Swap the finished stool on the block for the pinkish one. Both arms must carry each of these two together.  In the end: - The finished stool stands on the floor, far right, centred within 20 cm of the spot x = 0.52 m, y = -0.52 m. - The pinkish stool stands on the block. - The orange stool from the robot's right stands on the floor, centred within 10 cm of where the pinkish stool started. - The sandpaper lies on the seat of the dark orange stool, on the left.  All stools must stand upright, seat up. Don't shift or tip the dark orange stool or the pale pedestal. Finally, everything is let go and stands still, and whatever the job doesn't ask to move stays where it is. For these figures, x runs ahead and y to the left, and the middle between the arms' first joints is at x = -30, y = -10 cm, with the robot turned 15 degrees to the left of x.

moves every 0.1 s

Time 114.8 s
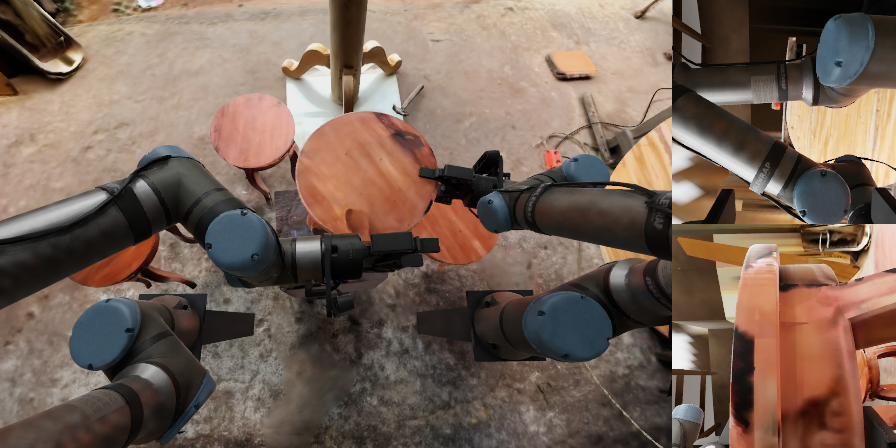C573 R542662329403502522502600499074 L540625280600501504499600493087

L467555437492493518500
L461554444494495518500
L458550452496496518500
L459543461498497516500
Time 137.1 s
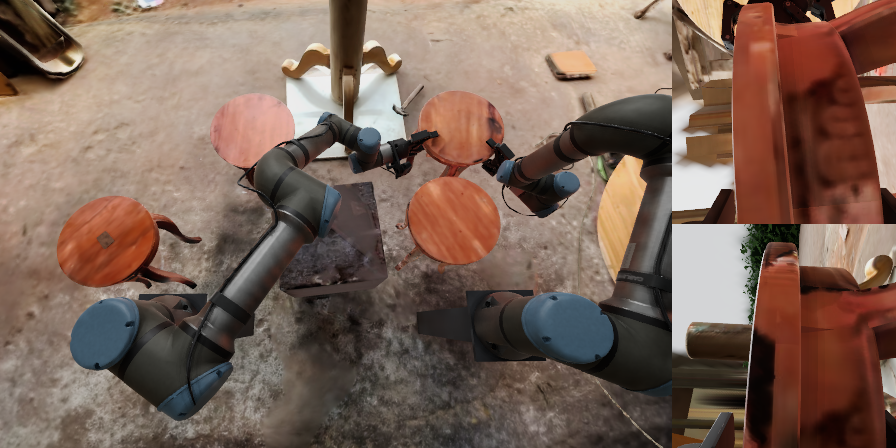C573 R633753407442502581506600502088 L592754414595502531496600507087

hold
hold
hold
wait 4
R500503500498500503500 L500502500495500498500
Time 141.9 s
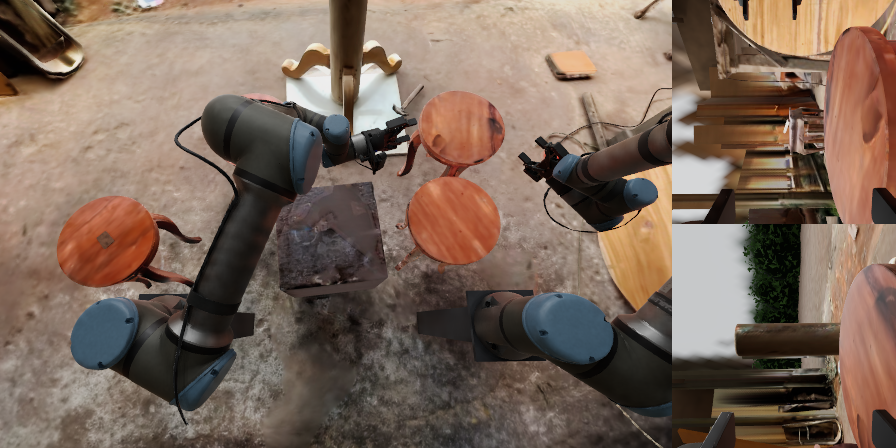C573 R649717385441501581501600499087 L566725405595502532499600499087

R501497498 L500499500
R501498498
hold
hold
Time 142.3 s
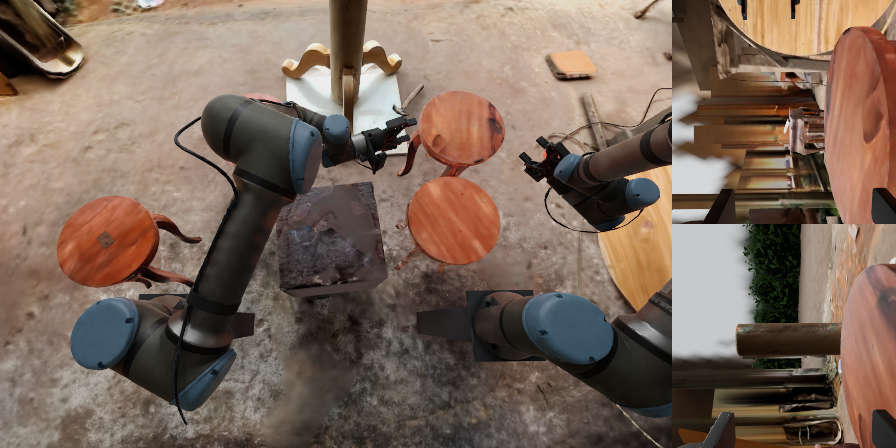C573 R649716385441501581501600499087 L566725405595501532499600499087

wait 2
L496499505
L483495520501501500500
L463488542502501499500
L440483563503501498500
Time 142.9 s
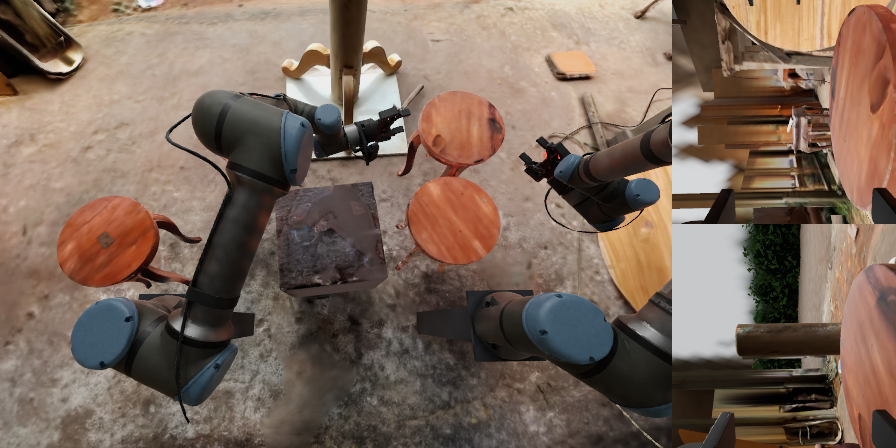C573 R649716385442501581500600499087 L558721415595500531500600501087

L417481576503501498500
L393480583503501498500
L370478584503502499500
L411488552
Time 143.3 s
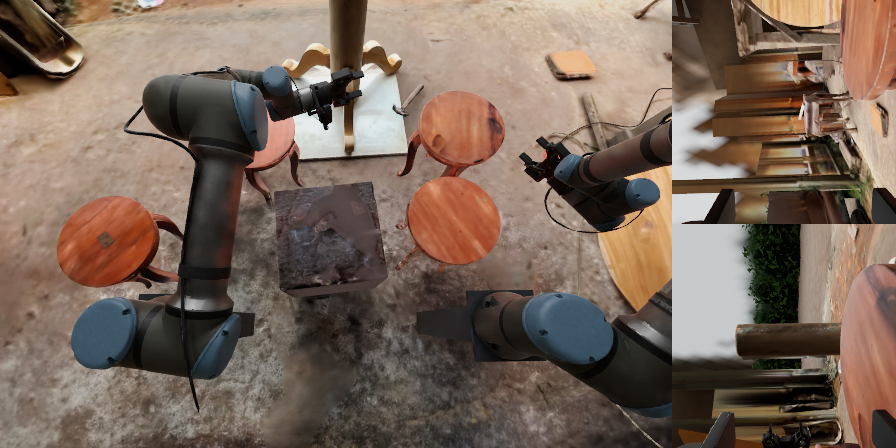C573 R649716385442501581500600499087 L519713444596496529502600505087

L399488548503501501500
L374488546503501502500
L387489541503501502500
L382491528502501504500
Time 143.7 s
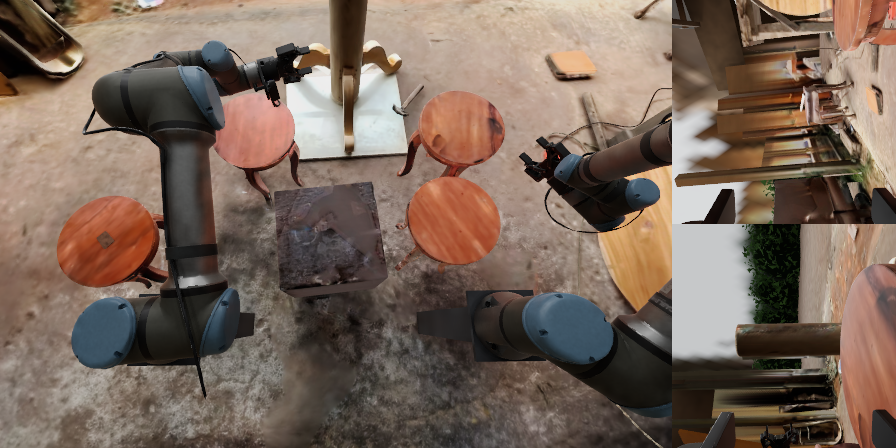C573 R649716385442501581500600499087 L480707459596498527500600509087

L362491521502501505500
L376492518502500504500
L381496505500501505500
L371497495500500506500
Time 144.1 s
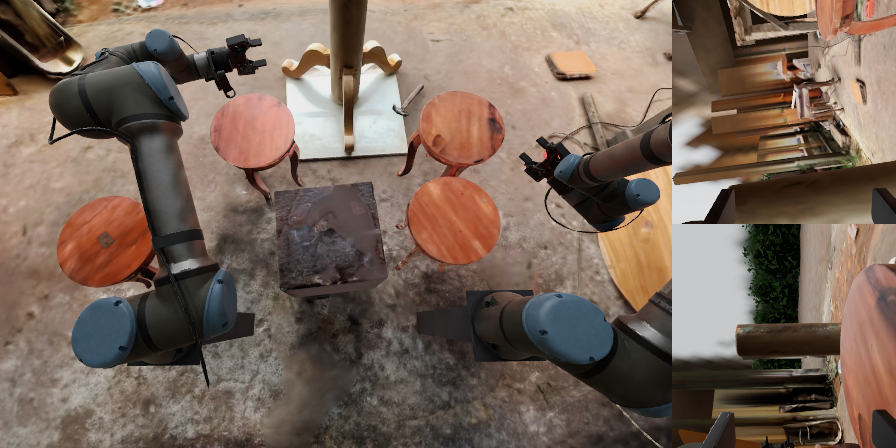C573 R649716385442501581500600499087 L444705464596502526495599511087

L385494497501500505500
L399499487500500505500
L400500481499500506500
L376500473498500507500
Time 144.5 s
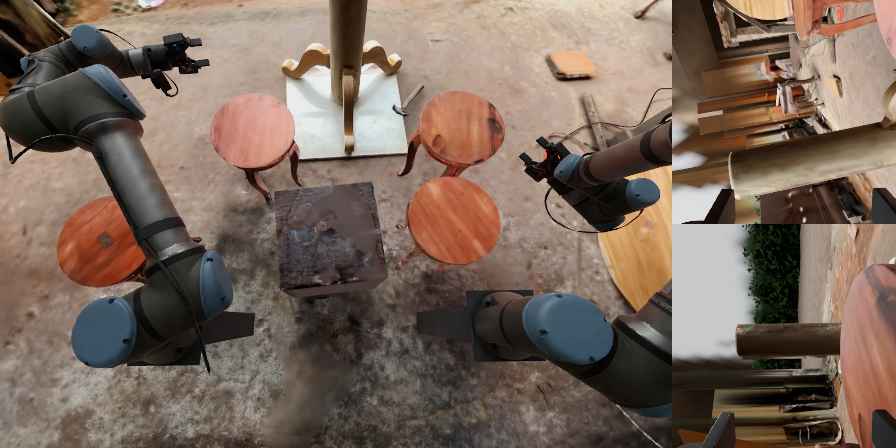C573 R649716385442501581500600499087 L398702460596510527487599511087

L408500475499500506500
L443500483499500503500
L476503491
L494500499
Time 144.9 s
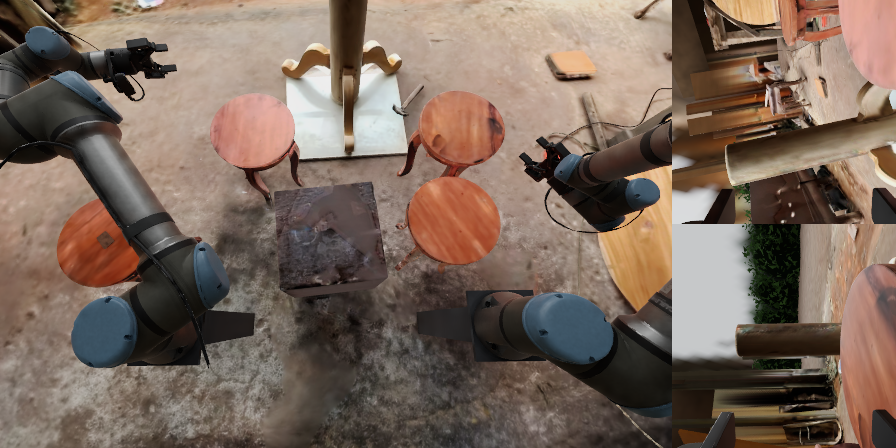C573 R649716385442501581500600499087 L372702454595515526482598510087

L501503500
L501503500
L501503499
L501503499
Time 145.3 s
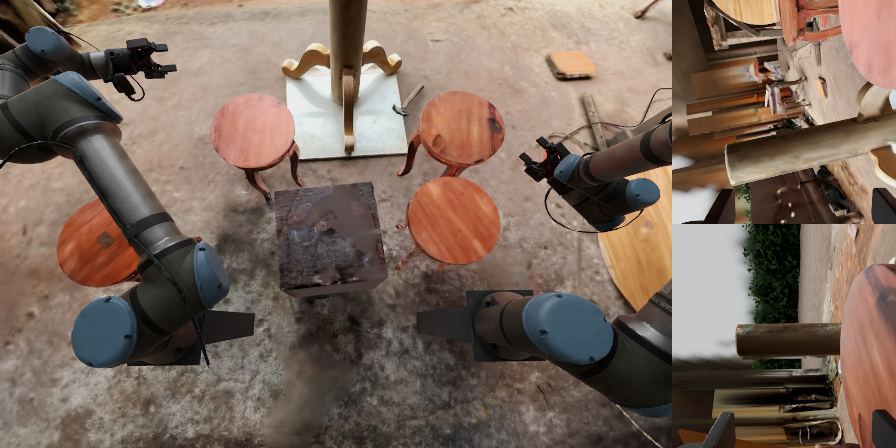C573 R649716385442501581500600499087 L372702454595515526482598510087

L501503500
hold
hold
L501503499
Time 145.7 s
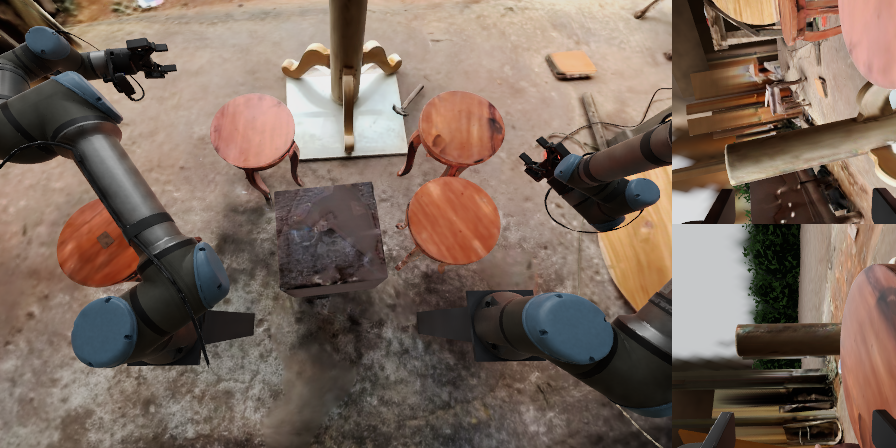C573 R649716385442501581500600499087 L372702454595515526482598510087

L501503499
L503543475497503498500
L512622417492510493500
L512612422493509493500
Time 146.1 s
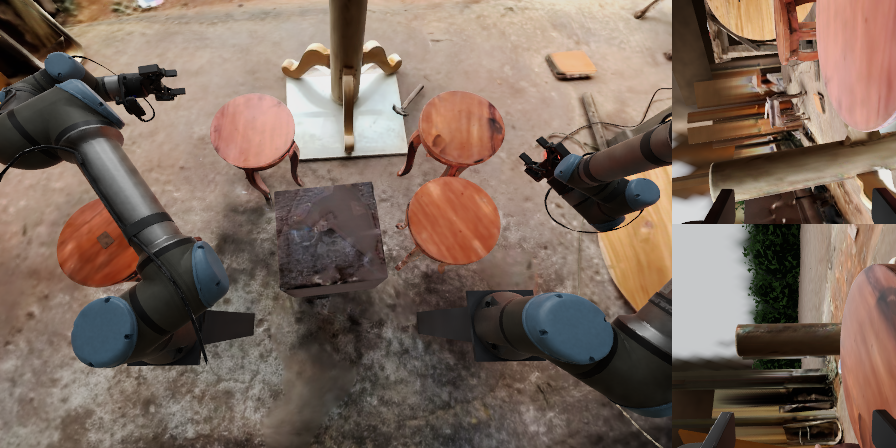C573 R649716385442501581500600499087 L374725438597512519487599505087

L525627389492512489500
L528594403495510489500
L524577418495508491500
L508520477499502497500
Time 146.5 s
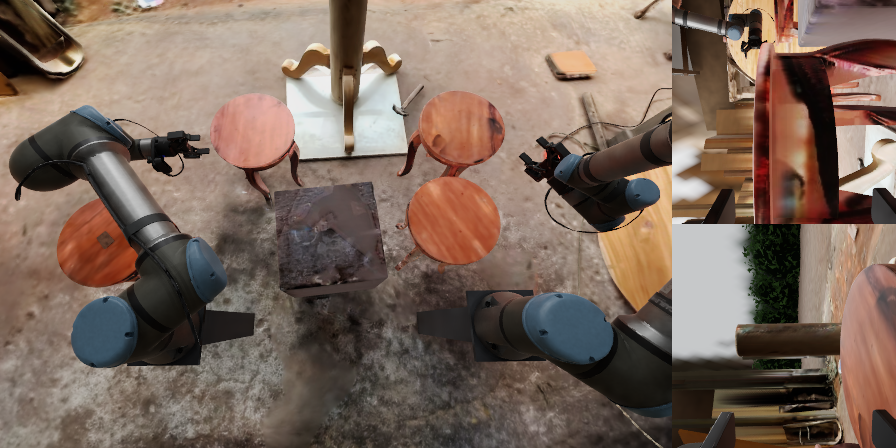C573 R649716385442501581500600499087 L382756408600502508498600500087

hold
hold
hold
hold
R495500507500499499500
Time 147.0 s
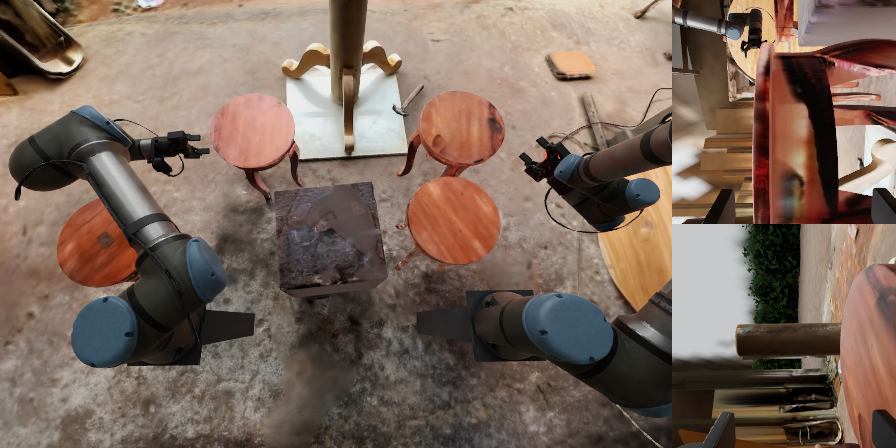C573 R649716385442501581500600499087 L382756408600502508498600500087

R479500526501494498500
R453500553503488495500
R422500575505481494500
R390498587506476492500
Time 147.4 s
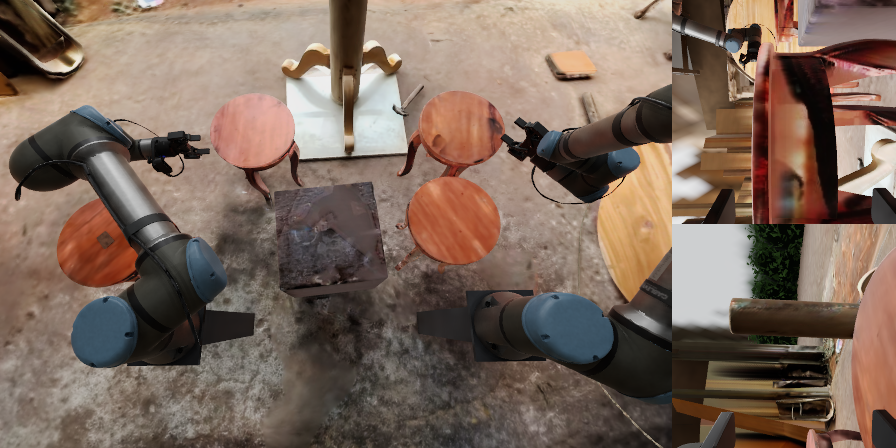C573 R630715405429502571506600504087 L382756408600501508499600500087

R360494588507473492500
R402495555505482495500
R388493545505481496500
R363490539507478495500
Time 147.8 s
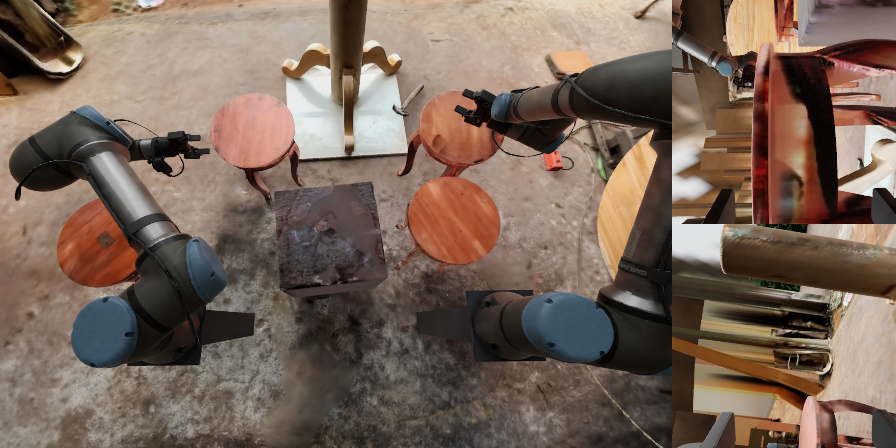C573 R588712427413503549511598514087 L382756408600501508499600500087

R376490534506481495500
R379490517506482496500
R371487505506481497500
R385487504506483498500
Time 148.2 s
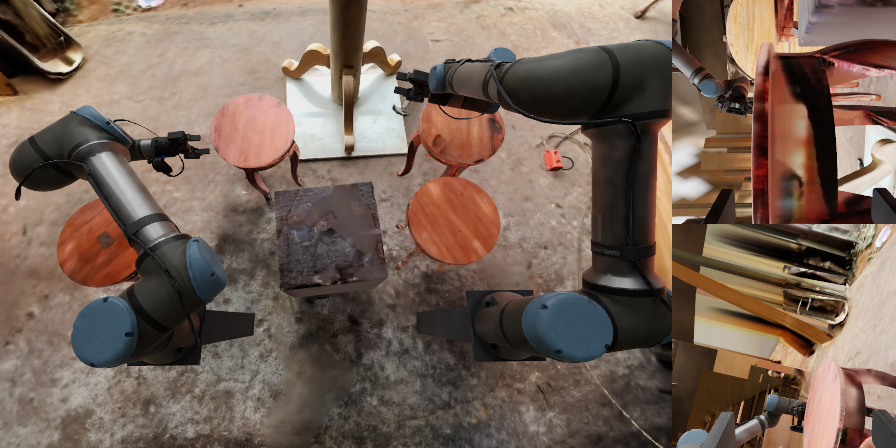C573 R539706435404505526511596526087 L382756408600501508499600500087

R405491493505487498500
R419492490504489498500
R418491489505488499500
R464498493501495500500
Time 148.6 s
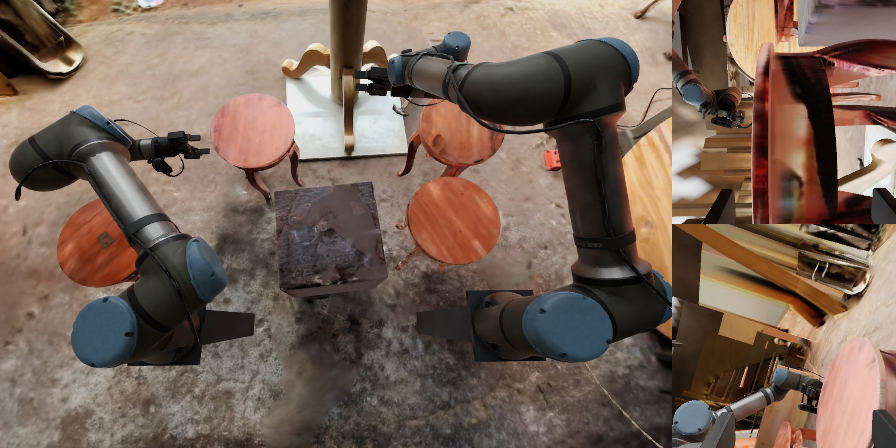C573 R511702432401505513509594532087 L382756408600501508499600500087

R491502497
R499503498
hold
hold
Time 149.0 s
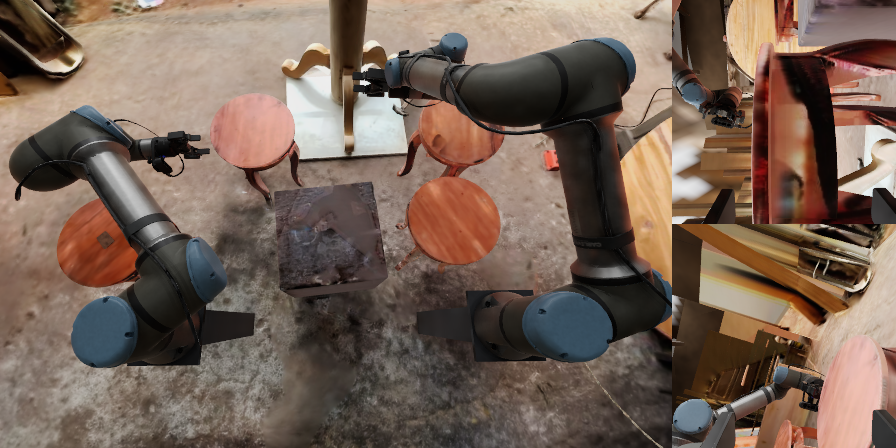C573 R510703432401505513509594531087 L382756408600501508499600500087

hold
hold
R489512501498500500500
R463542504493500501500
R430582503486500502500
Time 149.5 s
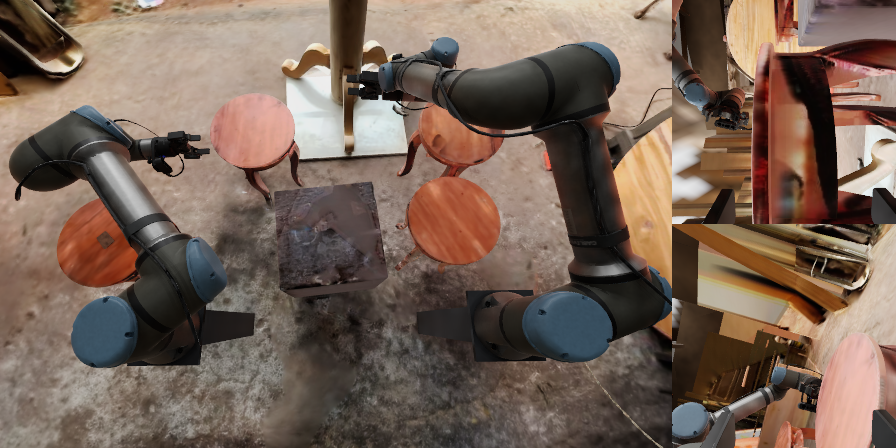C573 R502711433401505513508596527087 L382756408600501508499600500087

R408613493481499504500
R438580491486499503500
R443579482486499503500
R448574477487500503500
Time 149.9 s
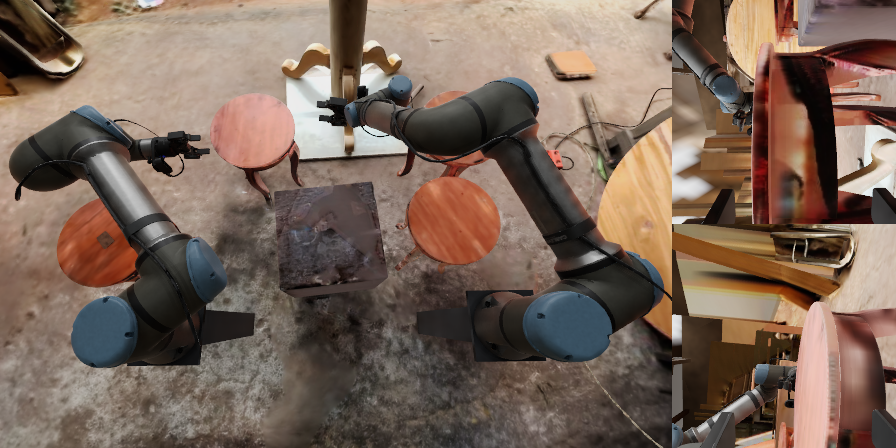C573 R477742429401503511504600508087 L382756408600501508499600500087

R446575475487500503500
R477537486493500502500
R495512496
R501503499
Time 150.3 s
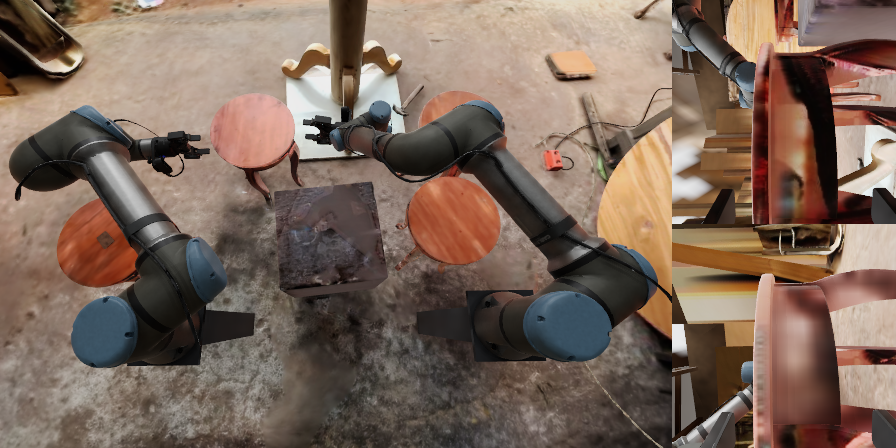C573 R467755424401501510501600500087 L382756408600501508499600500087

R501503499
R501503499
R501503499
R501503499
R501503499
R501503499
R501502499
hold
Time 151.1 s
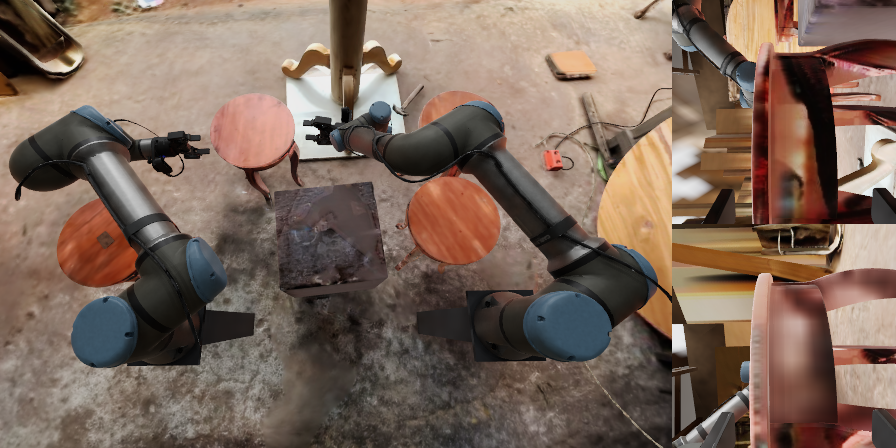C573 R468756424401501510501600499087 L382756408600501508499600500087

hold
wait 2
R494499502 L505500500
R488499503 L511500501
R484499504 L517500502
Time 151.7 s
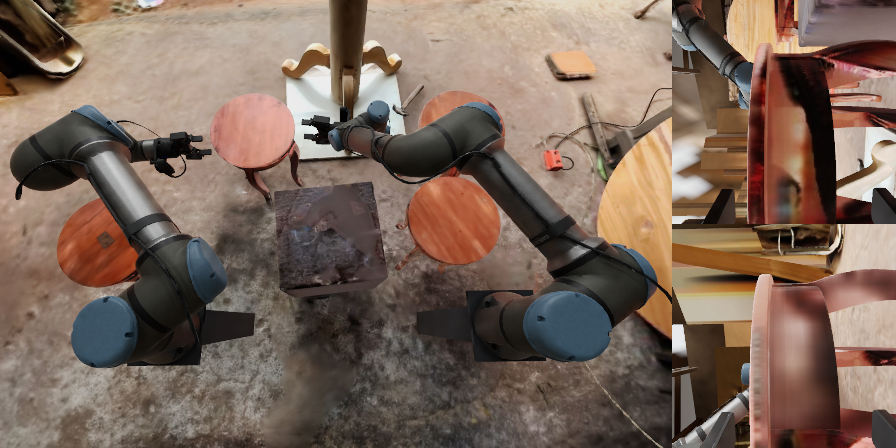C573 R465756425401501510501600499087 L385757408600501508499600499087

R484500503 L516497503
R485500503 L515497503
R486500502 L513497502
R487500502 L512498503
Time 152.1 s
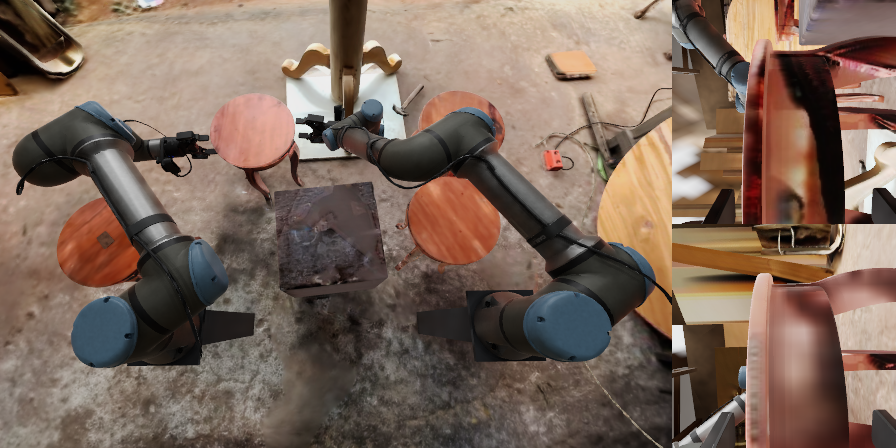C573 R460755426401501510501600499087 L390756409600501508499600499087

R488499502 L511498502
R490499502 L509498503
R492500501 L508498502
R492501500 L507497502
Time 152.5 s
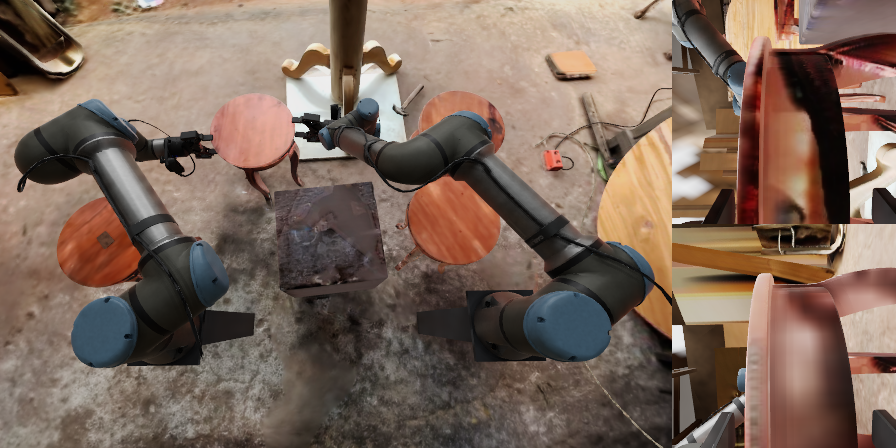C573 R457755427401501510501600499087 L393757409600501508499600499087

R492500500 L507497502
R492500500 L507497502
R493500500 L506498502
R493501500 L506498501
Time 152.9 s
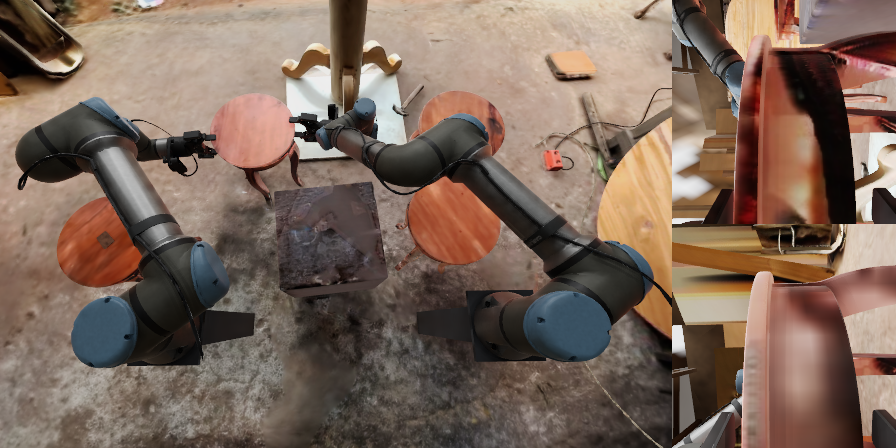C573 R455755427401501510501600499087 L396756409600501508499600499087

R494500500 L504497502
R495500500 L504497502
R496500500 L504497502
R496501500 L504498501
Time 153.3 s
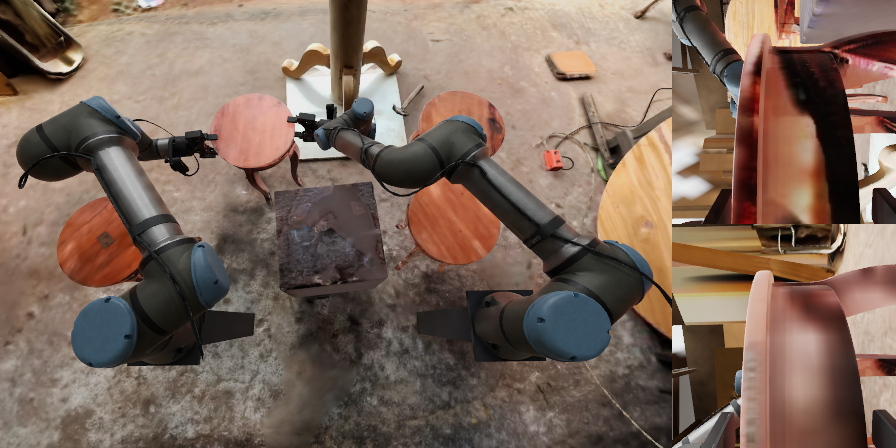C573 R453755427401501510501600499087 L397756409600501508499600499087

R496500500 L503498501
R496500499 L503498502
R496500500 L503497502
R496500500 L502497502
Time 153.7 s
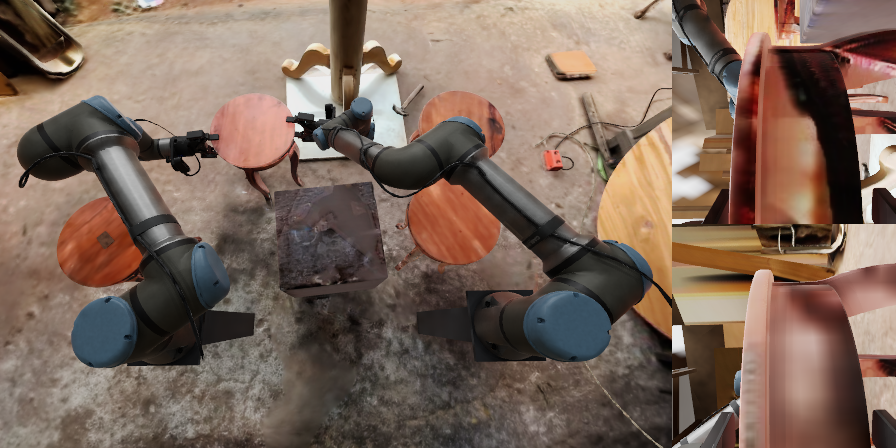C573 R452755427401501510501600499087 L398756409600501508499600499087

R497500500 L502497501
R497501499 L502498501
R497500500 L503497501
R496500500 L503497502
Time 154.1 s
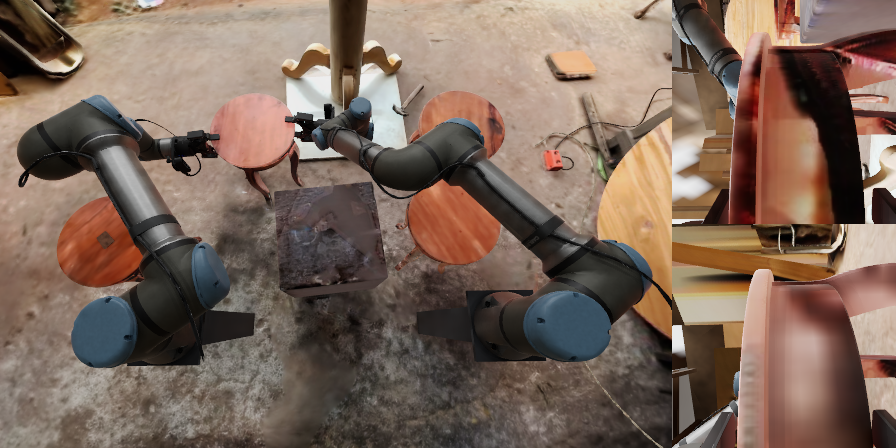C573 R451755427401501510501600499087 L399756409600501508499600499087

R497500500 L503497502
R496500500 L503498502
R497500500 L503498501
R498500500 L502497501
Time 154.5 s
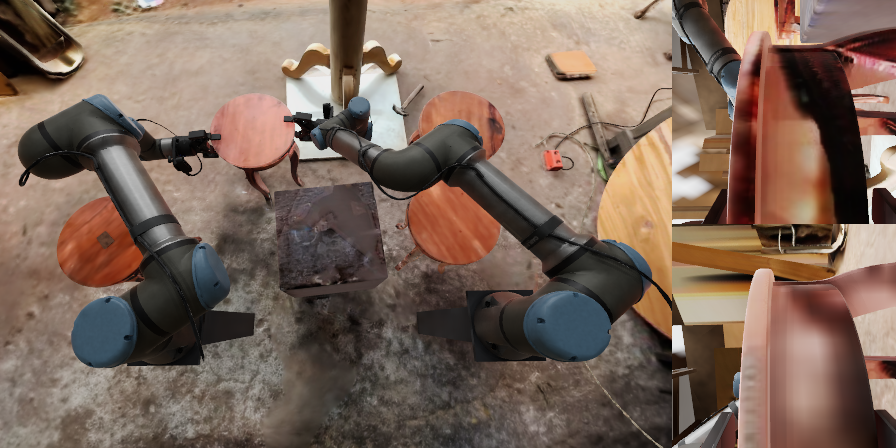C573 R450755427401501510501600499087 L400756409600501508499600499087

L501497501
L500497502
L500498501
L500498502
L500498501
L500498501
L500498501
L500498501
L500498501
R499500500500500500460 L500498501500500500460
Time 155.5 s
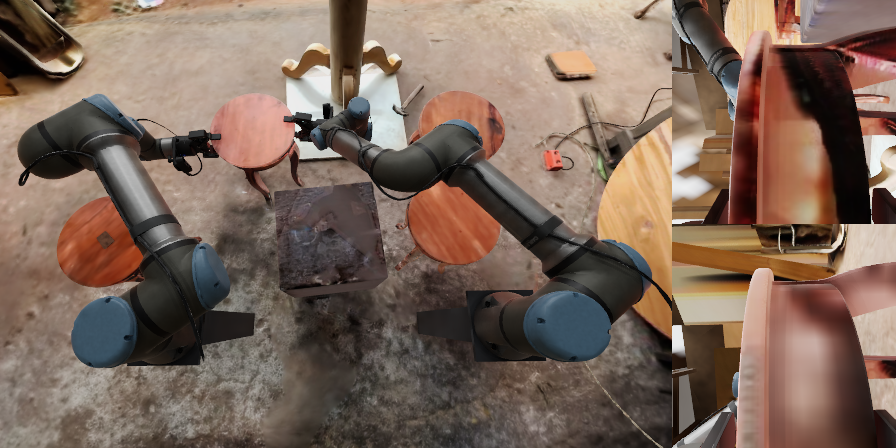C573 R450755427401501510501600499086 L400756410600501508499600499087

R500500500500500500460 L500498501500500500460
R500500500500500500460 L500498501500500500460
R500499500501500500460 L500498501501500501460
R500499500501500500460 L500498501501500501460
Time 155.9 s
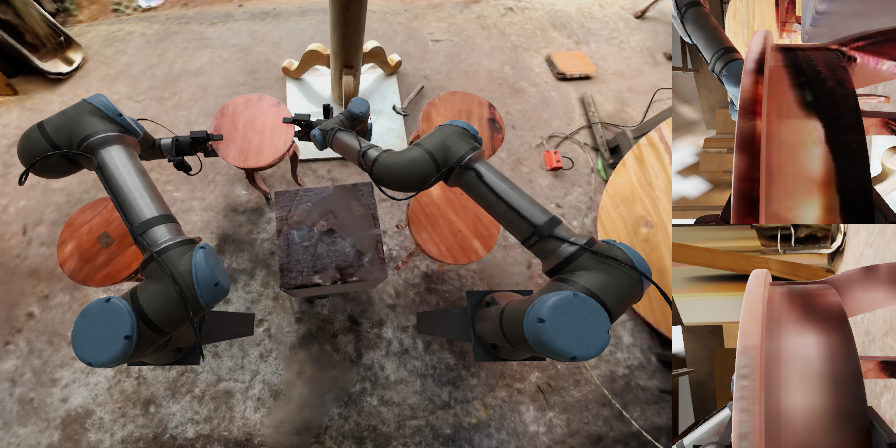C573 R450755427401502511501600499074 L400756410600501509499600499074

R500499500500500500460 L500498501501500500460
L499498501
L499498501
R499498500
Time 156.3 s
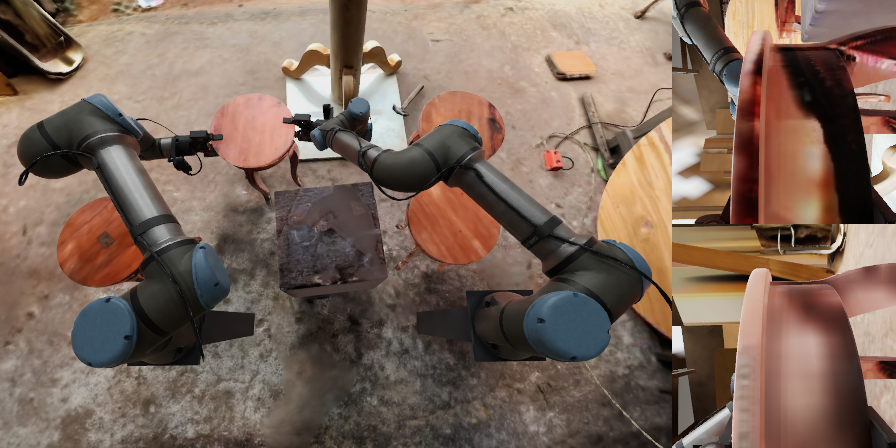C573 R450755427401502511501600499074 L400755410600501509499600500073

R499498500
R499492500 L500493500
R499486500 L500487500
R499476498 L500477499
R497469498 L498471499
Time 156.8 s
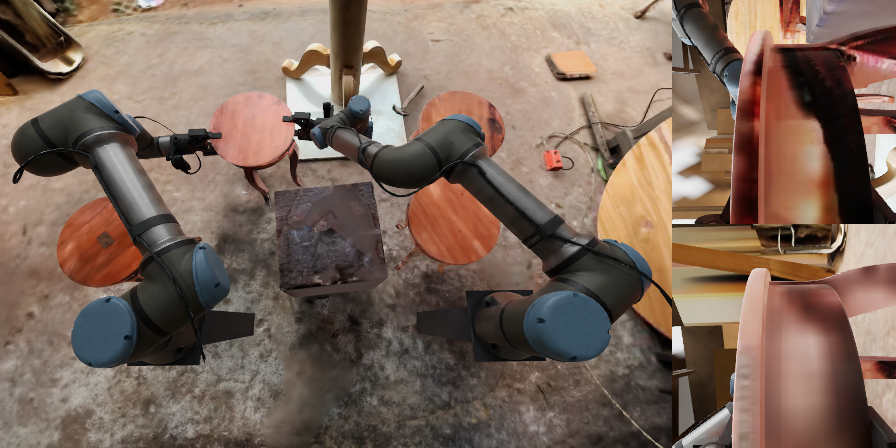C573 R450751427401502511502600499074 L401751409600501509499600500073

R492461487501499500490 L494463486
R487456478501498500490 L489459475500498501490
R488451472 L490454469
R491449475501498501490 L493453472
